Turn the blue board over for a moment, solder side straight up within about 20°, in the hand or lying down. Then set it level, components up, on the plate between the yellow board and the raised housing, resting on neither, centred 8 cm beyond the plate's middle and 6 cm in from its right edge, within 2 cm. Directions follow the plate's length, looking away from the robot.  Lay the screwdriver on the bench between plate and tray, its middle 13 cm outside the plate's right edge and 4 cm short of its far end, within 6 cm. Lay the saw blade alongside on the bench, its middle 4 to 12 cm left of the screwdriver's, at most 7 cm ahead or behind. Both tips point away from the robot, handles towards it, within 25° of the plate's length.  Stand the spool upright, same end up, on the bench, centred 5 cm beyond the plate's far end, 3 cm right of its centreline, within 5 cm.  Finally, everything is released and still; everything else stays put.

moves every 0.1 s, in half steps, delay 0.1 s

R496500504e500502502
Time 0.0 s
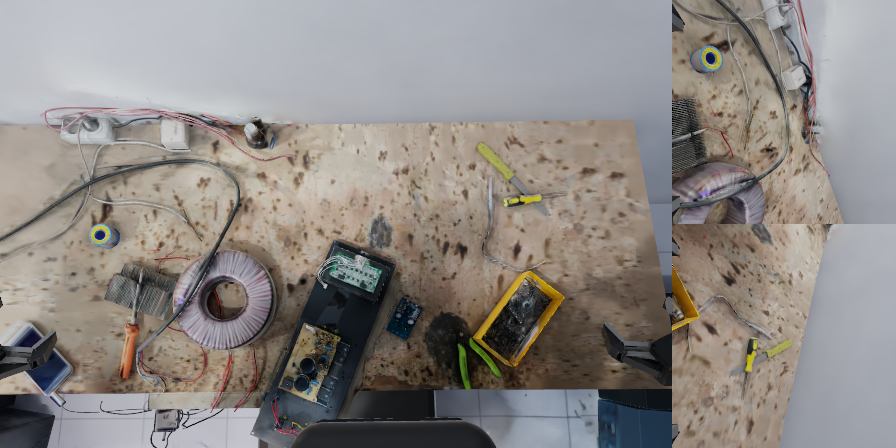C576 R618696266471559575593499537107e588678156 L376696264540558571587500450107e415680169

R483504517502494502500e503506510
R463506533506486504500e506514523
R444510550509478507500e507520533
R423510562511470509500e509524545
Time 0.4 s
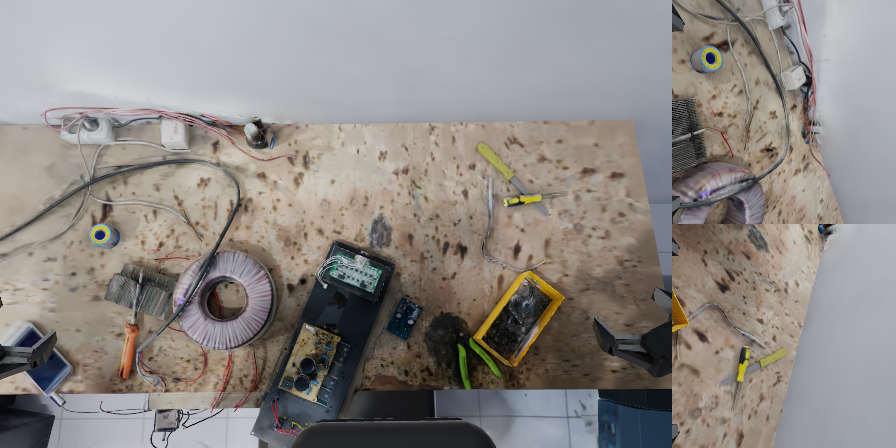C576 R612698271463556574589499545107e589680160 L376696264540558571587500450107e415680169

R404510569511464509500e512528555
R388508575513460509500e513528563
R370506574515454509500e512528571
R354504569516448505500e512526579
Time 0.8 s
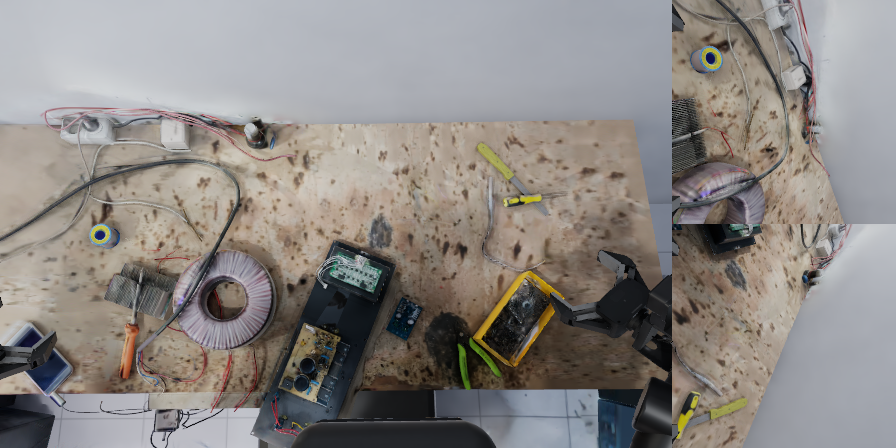C576 R589700285440546565573499568107e591685171 L376696264540558571587500450107e415680169

R343504560516444503500e513524585
R336506547516438499500e515518589
R335510529514436495500e515512593
R341514512515434491500e513506593
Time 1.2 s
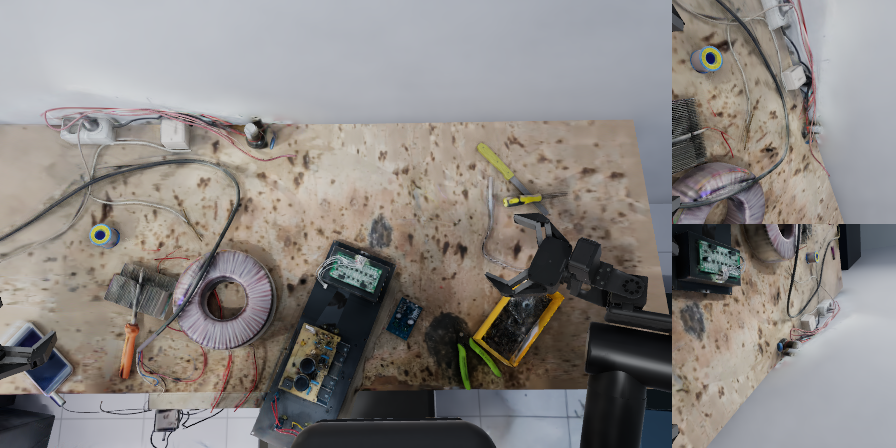C576 R556702294417541538538490592107e594688188 L376696264540558571587500450107e415680169

R350522492513432487500e513500593
R366532475513432483500e513494591
R387544463512432479500e513488587
R412556451510434475500e514484583
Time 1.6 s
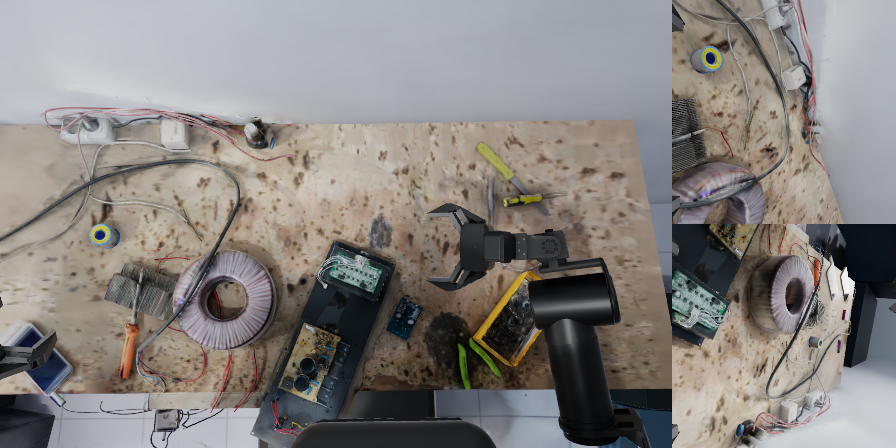C576 R529709289413550500488480597107e597688206 L376696264540558571587500450107e415680169

R440564447510438473500e514480577
R468570443508440471500e514476571
R494574445506444468500e515474567
R516574451507448466500e513472559
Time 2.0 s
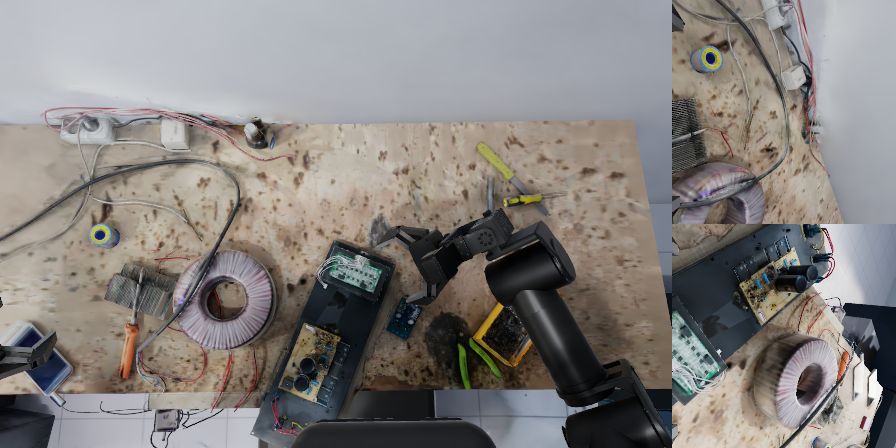C576 R521723277432566469445481581107e599684220 L376696264540558571587500450107e415680169

R536570457505452466500e512472553
R549562466502458470500e513472545
R556554474502464472500e513474539
R558546480502472474500e512476531
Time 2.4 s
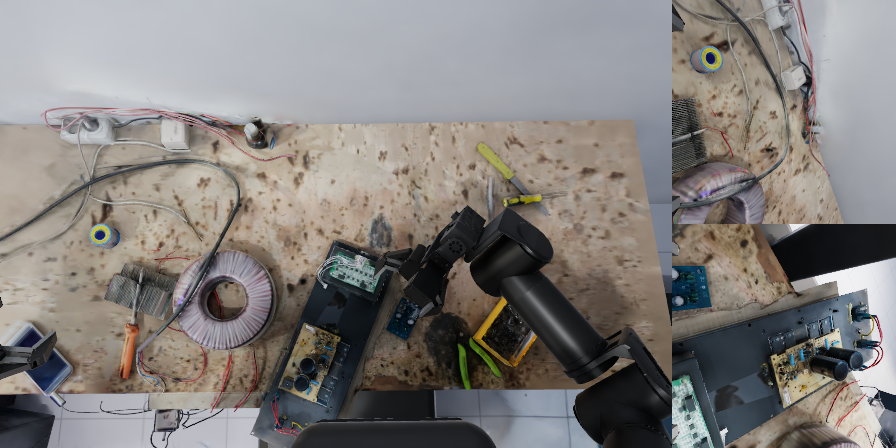C576 R529736268460579454420494559107e601679229 L376696264540558571587500450107e415680169

R551534486502478480500e510482523
R541524491501484484500e507486517
R526512496501490490500e503492510
R512504499e502496506
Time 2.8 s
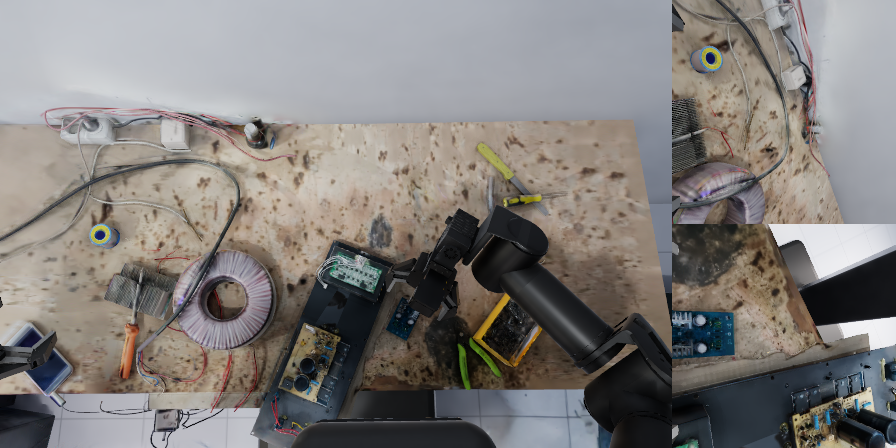C576 R537742266475583450413503549107e603676233 L376696264540558571587500450107e415680169

R506502502
hold
hold
hold
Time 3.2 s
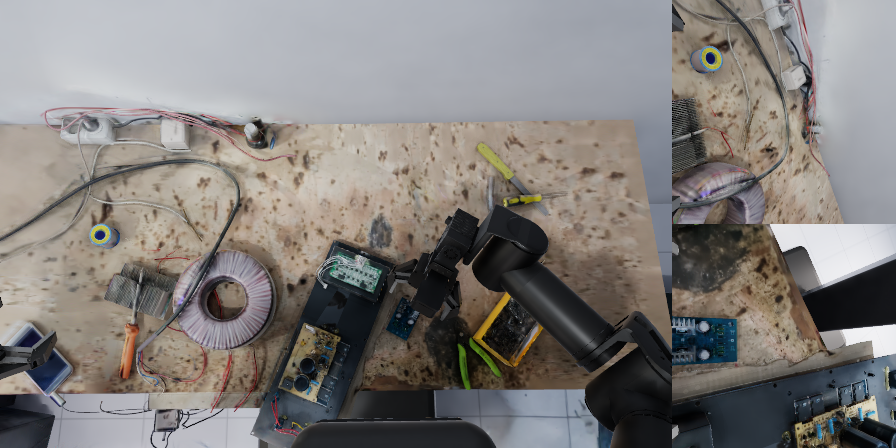C576 R538742266476583450413504548107e603676233 L376696264540558571587500450107e415680169

hold
R500510500500500500460
R498522498500500500460
R496528496500500500463
R496528496500500500482e501492514
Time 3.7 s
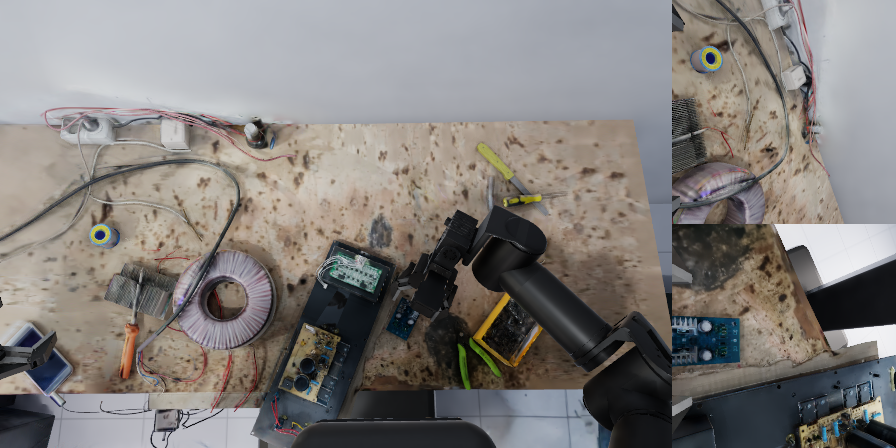C576 R538745266476583451413503548068e602676234 L376696264540558571587500450107e415680169

R498528494500500500494e503488516
R504528498
R502528498
R496526496
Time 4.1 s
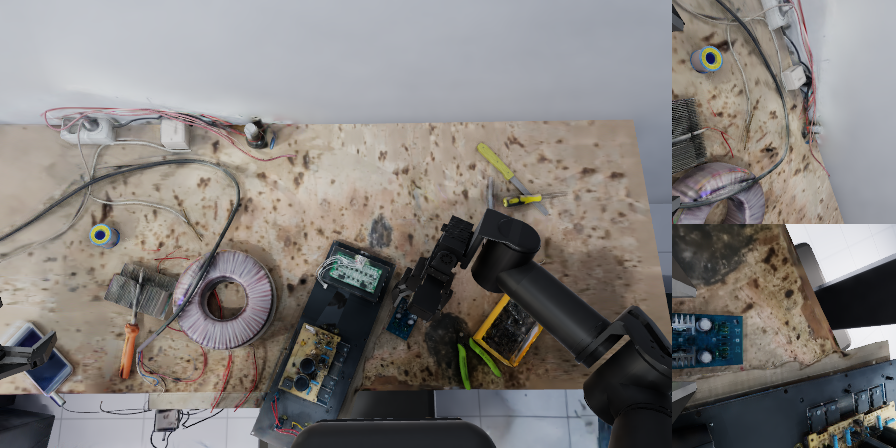C576 R538751265476583451413503548062e601675236 L376696264540558571587500450107e415680169

R496516498
R498510498
R498508498
R498506498500500500465e503494508
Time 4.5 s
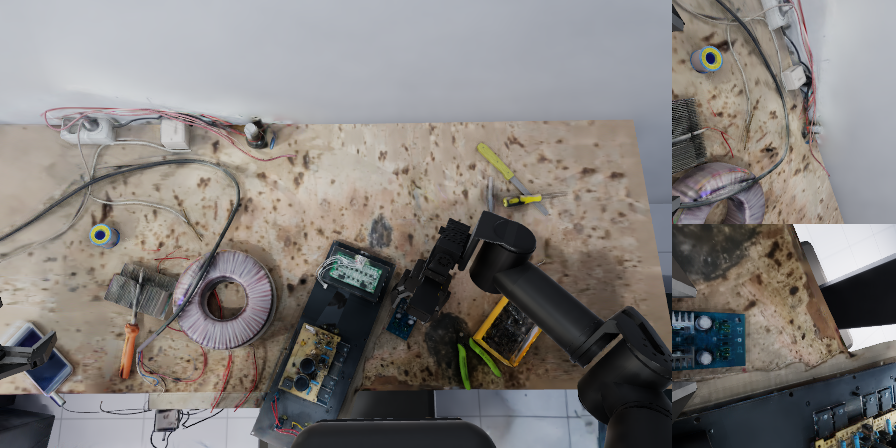C576 R537754265476584451413503549062e600675236 L376696264540558571587500450107e415680169

R498504498500500500465e503492508
R504500500500500498476
R500500500500500498485
R500454500500500500485
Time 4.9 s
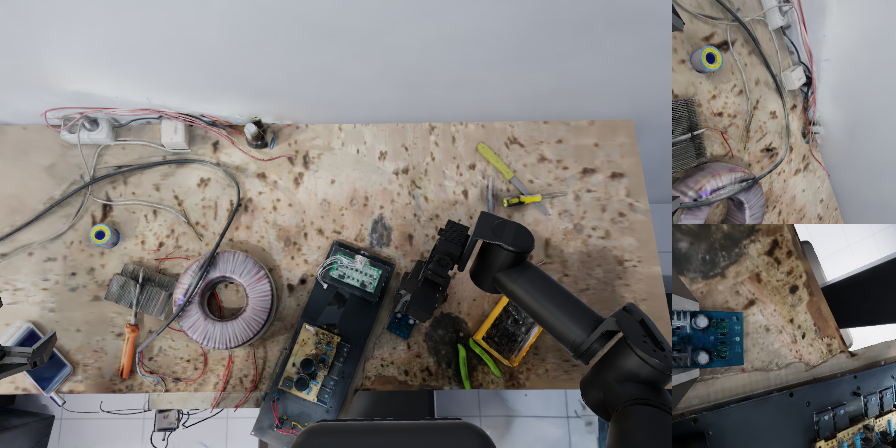C576 R537754264476583451413503549043e601674237 L376696264540558571587500450107e415680169

R500410500500500500485
R500436504
R500480502
hold
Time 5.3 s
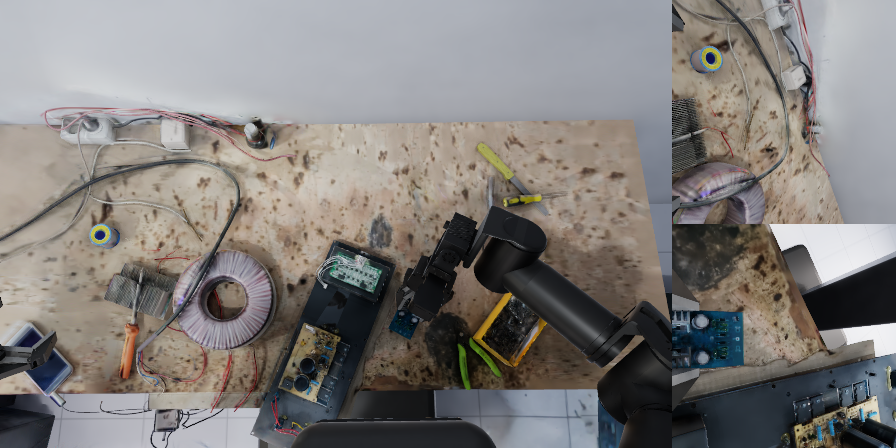C576 R537743265476584451413503549043e607671235 L376696264540558571587500450107e415680169

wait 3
R497484508518498503490
R497470518533498509490
R496462522539498511490
R496464520537498511490
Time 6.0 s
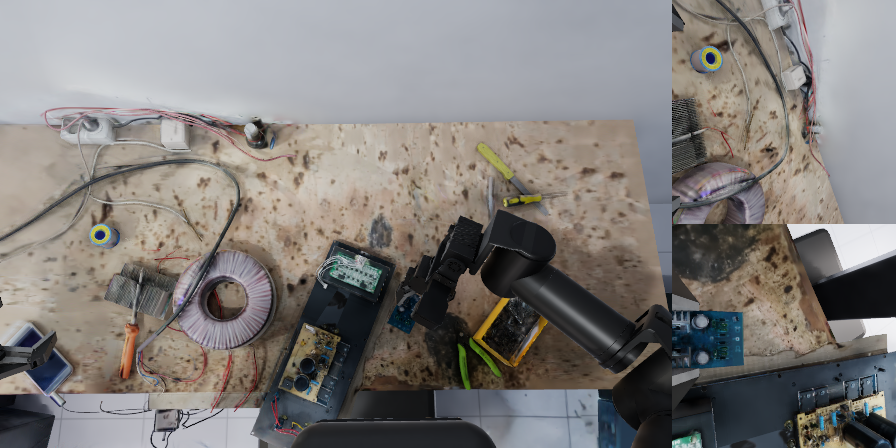C576 R537738268472590468412490547043e612669232 L376696264540558571587500450107e415680169

R495464518537498511490
R497464518539498511490
R497464518537498511490
R497464518537498511490
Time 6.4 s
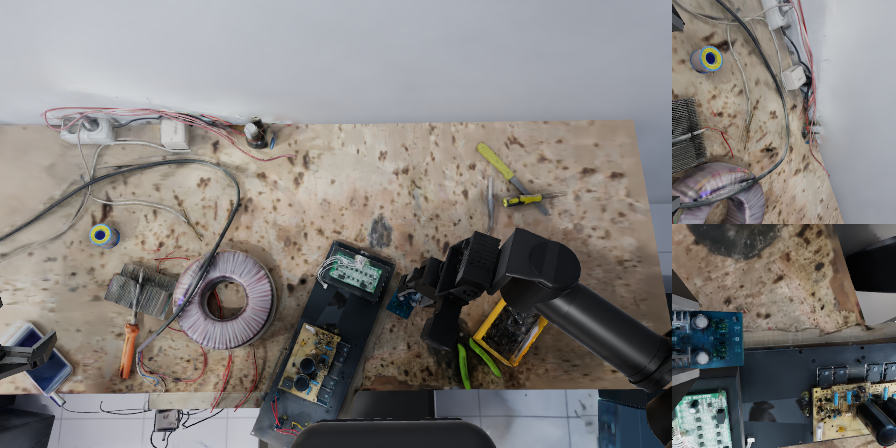C576 R535731273465593494413470540043e620664226 L376696264540558571587500450107e415680169

R497462518537498511490
R497462516537498511490
R497464518537498511490
R497466516537498511490
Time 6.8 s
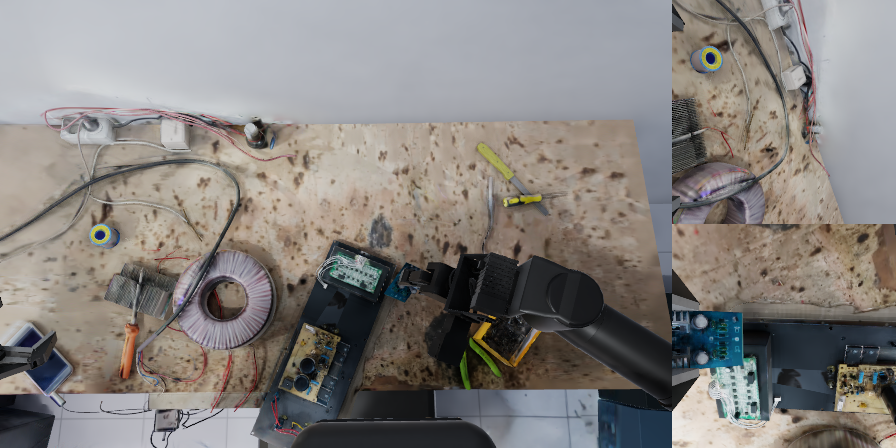C576 R534723278457588520416453528043e626659220 L376696264540558571587500450107e415680169

R497464516537500511490
R497464514537498509490
R495464516537498509490
R495466516535498511490
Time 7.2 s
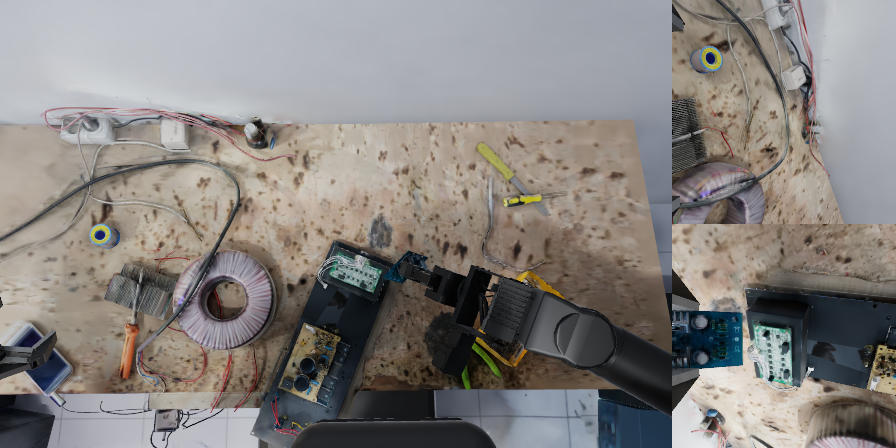C576 R534715283451575544420441511043e631654214 L376696264540558571587500450107e415680169

R495466514535498511490
R497466514537498511490
R495466514537498511490
R497470512535498511490
